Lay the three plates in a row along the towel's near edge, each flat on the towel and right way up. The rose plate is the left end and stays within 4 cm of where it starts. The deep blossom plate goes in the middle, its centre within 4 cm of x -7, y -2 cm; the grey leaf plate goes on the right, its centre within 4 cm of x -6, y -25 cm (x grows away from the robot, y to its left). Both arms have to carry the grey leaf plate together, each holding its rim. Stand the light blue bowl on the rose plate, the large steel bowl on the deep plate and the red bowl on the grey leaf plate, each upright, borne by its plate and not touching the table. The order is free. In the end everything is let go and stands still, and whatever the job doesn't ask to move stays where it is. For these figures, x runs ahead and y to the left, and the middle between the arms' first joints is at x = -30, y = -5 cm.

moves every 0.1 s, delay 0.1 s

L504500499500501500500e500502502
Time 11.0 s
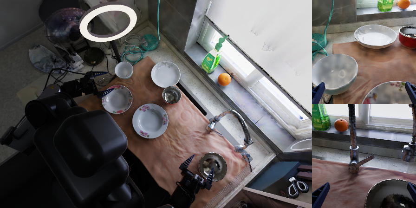C573 R556743250557525578581497441101e452730178 L436748357588527539541498409101e351713271

L514501495498504498500e501507507
L528501489497508496500e503514515
L541502484495513495500e506520523
L551501478494517495500e509525532
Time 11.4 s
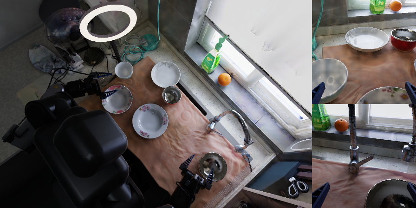C573 R556743250557525578581497441101e452730178 L444748354591526531534494406101e352716276

L558499472494519496500e513528538
L562499466495522497500e518529543
L563498462496524499500e523529549
L560499460497525502500e528526554
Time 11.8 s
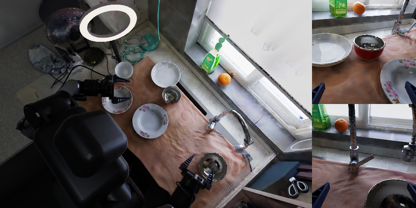C573 R556743250557525578581497441101e452730178 L467749342597523502506484402101e358727291

L555500460499525505500e533522556
L549502463502523508500e538516557
L543503469506521511500e542510557
L537505477509519513500e544503556
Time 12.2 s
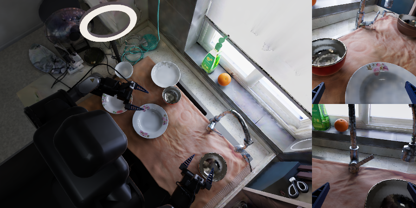C573 R556743250557525578581497441101e452730178 L487750326590533471476481405101e371734313

L533505487511515513500e545497553
L528505497513510513500e543491548
L524504505515507513500e541486543
L521501513516503512500e539482538
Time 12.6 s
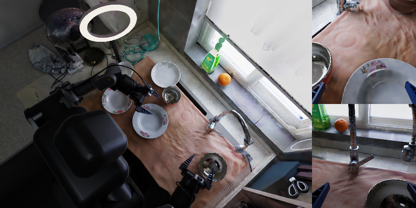C573 R556743250557525578581497441101e452730178 L499753322575555462462489408101e388733333

L519498518515500510500e534481532
L516496520514499508500e529481526
L512495520512498506500e523483520
L509494516509498504500e516486514
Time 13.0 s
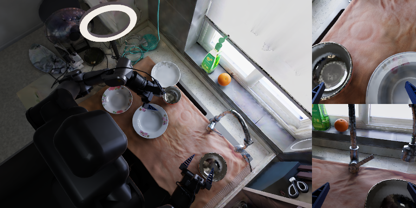C573 R556743250557525578581497441101e452730178 L506753329566571475463502407101e401726345

L506496510505499502500e510492508
L503498505e504496503
L500501502
hold
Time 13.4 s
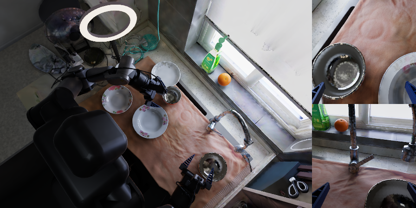C573 R556743250557525578581497441101e452730178 L508751333565574480464507407101e405723348

hold
hold
L500506501500499500460
L501512501500500500460
L502515499500500501460e496495505
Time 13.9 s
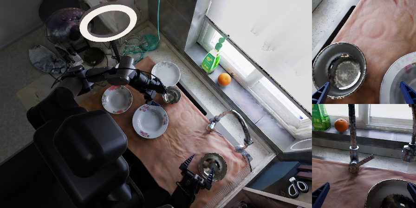C573 R556743250557525578581497441101e452730178 L509752333565574481464508407079e405723348

L503515499500500501471e497493507
L503514500500500500483
L504515499500500500494
L503512498
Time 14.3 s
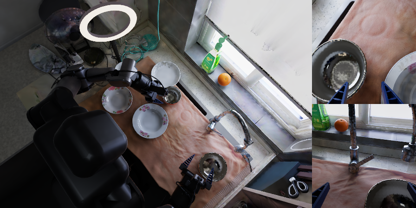C573 R556743250557525578581497441101e452730178 L510758333565574481464508407041e404722349

L504510497
L507511497e504500500
L508513497e505500500
L508512498
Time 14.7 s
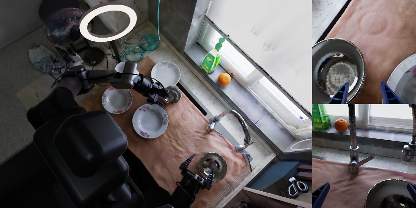C573 R556743250557525578581497441101e452730178 L512763332564574481464507407040e405724348

L509512497
L507508497
L507507497
L509508497
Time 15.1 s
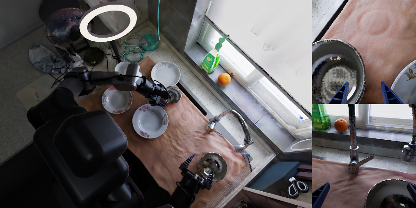C573 R556743250557525578581497441101e452730178 L515767331564574481464507407040e407725347

L509509497
L507507498
L506505498
L504502498500500500460
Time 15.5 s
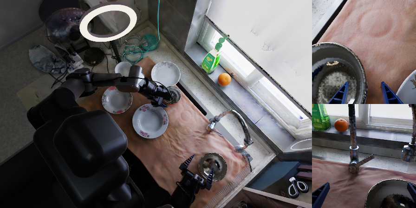C573 R556743250557525578581497441101e452730178 L517771331564574481464507407040e409726346

L503500499500500500460
L502500499500500500473
L501500499500500500492
L500501499499500500492
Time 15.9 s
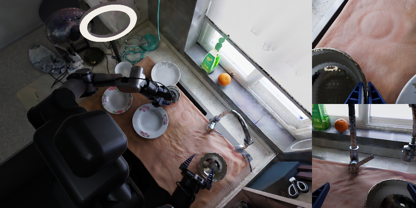C573 R556743250557525578581497441101e452730178 L518771331564574482464508407008e410726345

L500501499499500500492
L500496499
L499492499
L499484500
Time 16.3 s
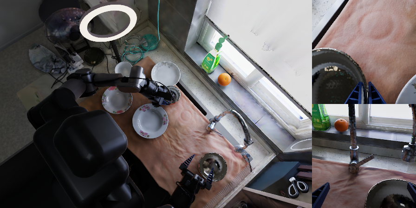C573 R556743250557525578581497441101e452730178 L518770330564574481465507407008e410725346

L501476502
L501472507
L500473511
L500483509
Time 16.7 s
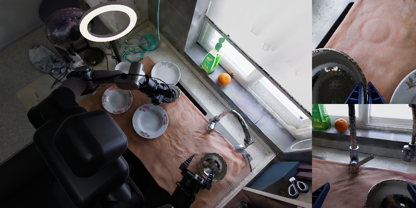C573 R556743250557525578581497441101e452730178 L518762332564575481464506407008e411723348

L501492503
L500498499
L500498499
L500498500
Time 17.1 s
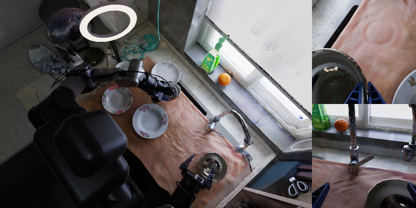C573 R556743250557525578581497441101e452730178 L518760333564574481464507407008e411722349

hold
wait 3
L499498505
L498495511
L497495515
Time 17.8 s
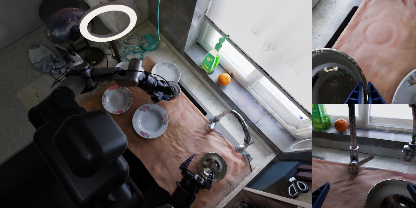C573 R556743250557525578581497441101e452730178 L517759334564574481464507407008e411721350

L497495515
L497495515
L498495514
L498497514e496491508
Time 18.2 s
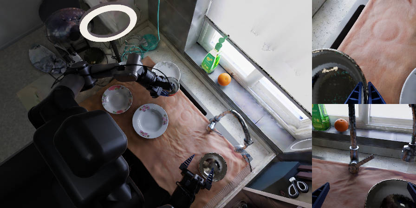C573 R556743250557525578581497441101e452730178 L516756340564574481464507407008e409719352

L497499514e495491508
L497501516
L497501515
L498500516
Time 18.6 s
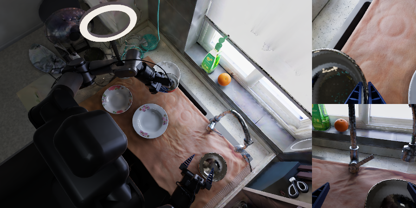C573 R556743250557525578581497441101e452730178 L515756345564574481464507407008e408716354

L497499516
L497499516
L499500511
L499501511
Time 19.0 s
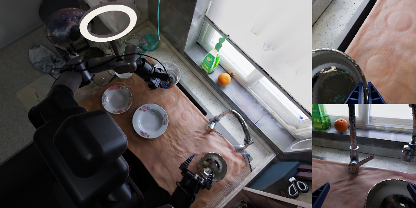C573 R556743250557525578581497441101e452730178 L513756351564574481464507407008e407715355

L498501513
L497502516
L497502516
L497502516
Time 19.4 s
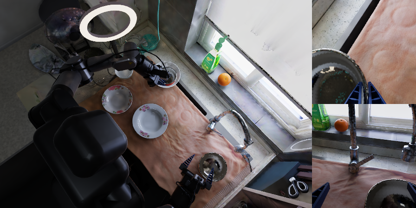C573 R556743250557525578581497441101e452730178 L512757355564574481464507407008e406714356

L498502516
L498502515
L499501511
L499505508
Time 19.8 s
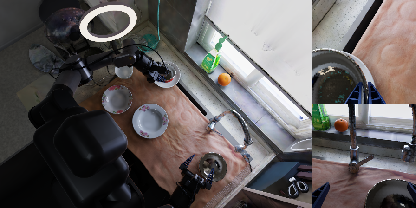C573 R556743250557525578581497441101e452730178 L511758361564574481464507407008e406713356

L500508506
L499510506
L499510505
L498510504
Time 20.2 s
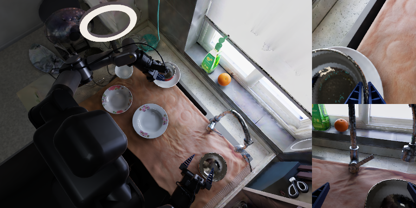C573 R556743250557525578581497441101e452730178 L511760364564574481464507407008e406713356

L499509503
L499508503
L499507503
L499507503
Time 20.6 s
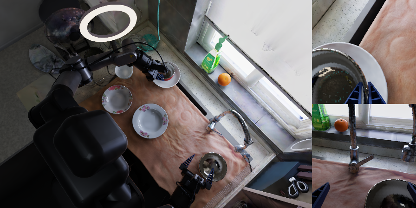C573 R556743250557525578581497441101e452730178 L510763365564574481464507407008e406714356

L499507502
L499506502
L500505501
L500505500
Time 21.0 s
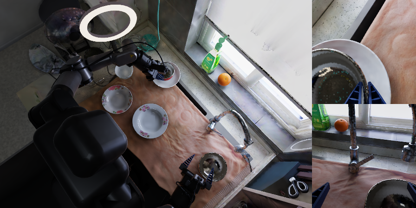C573 R556743250557525578581497441101e452730178 L510764367564574481464507407008e406714355

L500505499
L500506500
L499507500
L499506500
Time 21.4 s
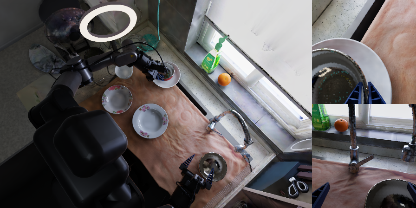C573 R556743250557525578581497441101e452730178 L510766367565574481464507407008e406715355

L500506499
L500506499
L499507500
L499507501
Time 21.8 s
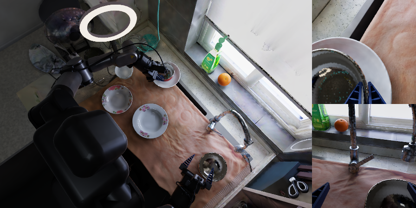C573 R556743250557525578581497441101e452730178 L510767366565574481464507407008e407715355

L500507500
L500505500
L499503500
L499502500
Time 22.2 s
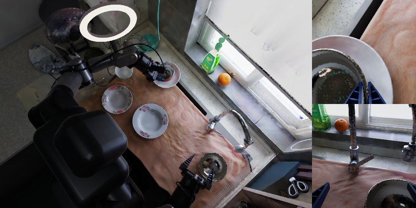C573 R556743250557525578581497441101e452730178 L510769366565574481464507407008e407716354

L499502500
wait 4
L500500500500500500521
L500500500500500500521
L500500500500500500516
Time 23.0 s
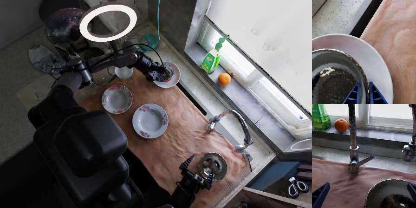C573 R556743250557525578581497441101e452730178 L510769367564574481464507407018e407716354

hold
hold
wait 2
L496495501
L491489503
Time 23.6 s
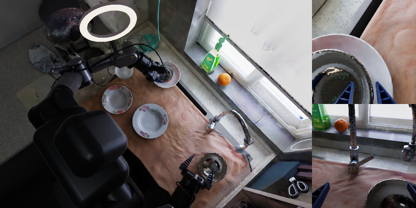C573 R556743250557525578581497441101e452730178 L510769366564574481464507407027e406716355

L484477505
L480467506
L487461505
L495460503
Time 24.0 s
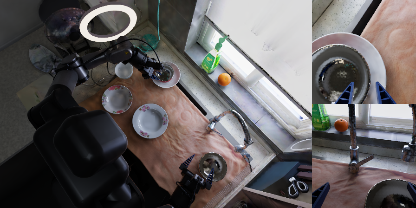C573 R556743250557525578581497441101e452730178 L504759368564574481465507407027e401712357

L500474501
L501489501
hold
hold
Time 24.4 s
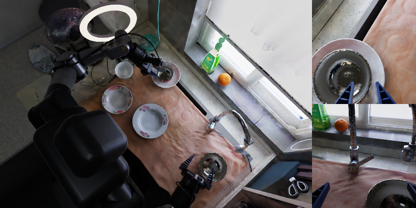C573 R556743250557525578581497441101e452730178 L504751369565574481465507407027e400709359

L499500500501501500500e500499500
L499501501502503500500e500499501
L499502502505505500500e501499501
L498503505507507500500e501498501
L498504506510509500500e501498501
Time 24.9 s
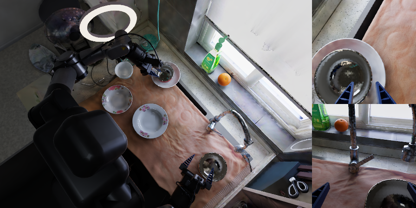C573 R556743250557525578581497441101e452730178 L503751369564575481459512409027e400708359

L498505508511511500500e502497502
L497505509513513500500e502497502
L497506510514514500500e502496502
L497507511515516500500e503496502
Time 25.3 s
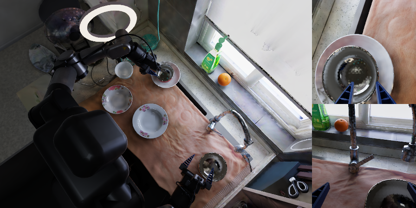C573 R556743250557525578581497441101e452730178 L502753372561577483444527421027e401707360

L496507512516518500500e503495502
L496506513517519501500e503495503
L495507513517519501500e504495503
L495506514517520501500e503495502
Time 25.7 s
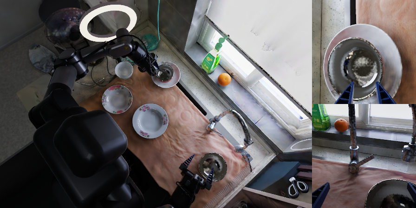C573 R556743250557525578581497441101e452730178 L501756376557581486426542448027e402706361

L494507515518521502500e503495502
L495506515518521502500e504495503
L494506514517521502500e503495502
L494505514516521503500e503495502
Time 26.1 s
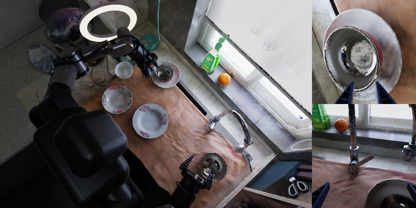C573 R556743250557525578581497441101e452730178 L498759381551585490415550485027e403704361

L494505514515521503500e504494502
L494504514515521503500e503494502
L493504514514519503500e502495502
L494503513513518503500e502496502
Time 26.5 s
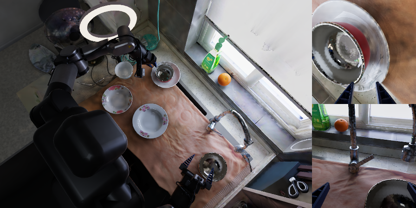C573 R556743250557525578581497441101e452730178 L496761386546589495414545523027e404702362

L494503512512517503500e503496502
L495503511510516503500e503496502
L495502510509514503500e503496501
L496501509508511503500e502497501
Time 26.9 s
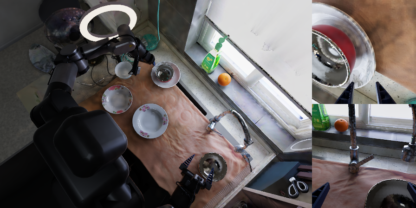C573 R556743250557525578581497441101e452730178 L494763390542591498421537548027e405701363

L496501507506509502500e501497501
L497500505504507502500e501498501
L498500504502503501500e501499500
L500499502e500499500
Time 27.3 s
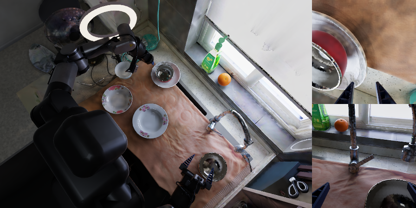C573 R556743250557525578581497441101e452730178 L492763393538592500428530562027e406700363

hold
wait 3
R500501503501500501500e502501501
R501504511503499504500e506504504
R502509522506498507500e513509509
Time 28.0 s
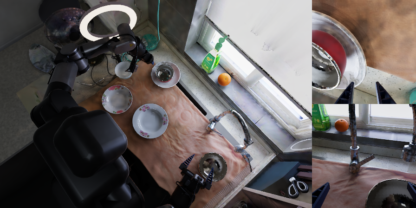C573 R556744251557525578581499441101e453731179 L492763393538592501428529562027e406700363

R501513536508496511500e520513514
R499516549510494515500e527516519
R497515562511492517500e533517524
R493515573511490519500e538517529
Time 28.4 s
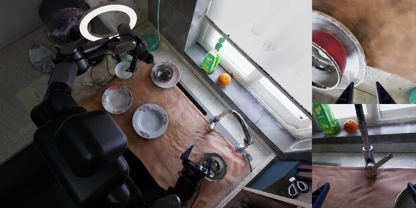C573 R556750266548525584582521447101e461736185 L492763393538592501428529562027e406700363

R487513582510488520500e541515533
R480512588507486521500e544512538
R473509591504484521500e546507542
R467506591500484521500e547502546
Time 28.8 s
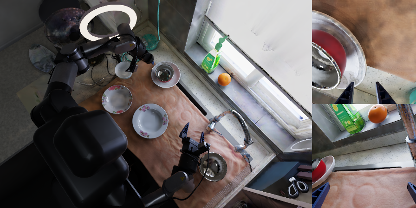C573 R550756298525526593577552464101e477741198 L492763393538592501428529563027e406700363

R463506587496484519500e547496548
R461505581493484515500e545490549
R462506571489486513500e542484549
R466506560486489510500e539479548
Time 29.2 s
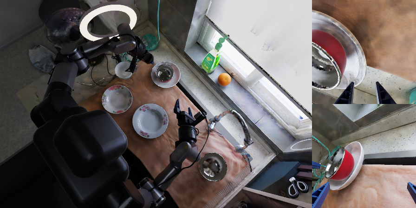C573 R535761331497536593566571474101e494739217 L492763393538592501428529563027e406700363

R473506550484491505500e535475546
R482507539483494502500e530472543
R491506531483497499500e526470539
R499505523484500497500e521470534
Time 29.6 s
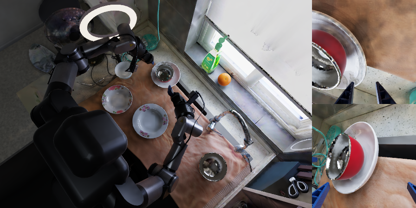C573 R525764350485556582562570464101e507729234 L492763393538592501428529563027e406700363

R506502517486502496500e517472529
R511500512488503495500e513474524
R514498508491504494500e510478519
R512497505494503495500e506484513
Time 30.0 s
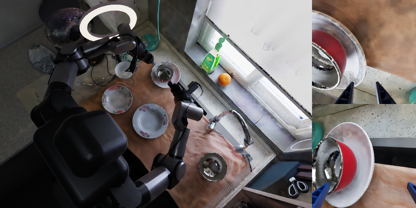C573 R527766356490570570563559449101e514719245 L492763393538592501428529563027e406700363

R508499502496502497500e504490508
R504500501e502495504
hold
hold
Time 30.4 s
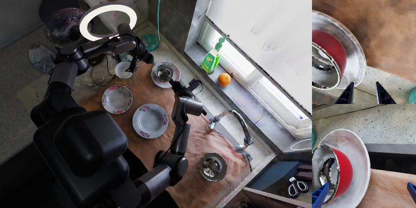C573 R530765357494574567563555445101e515715248 L492763393538592501428529563027e406700363

hold
hold
R501504503500500500460 L503505501
R500508506500500500460 L506510501
R496510509500499500460 L508513499
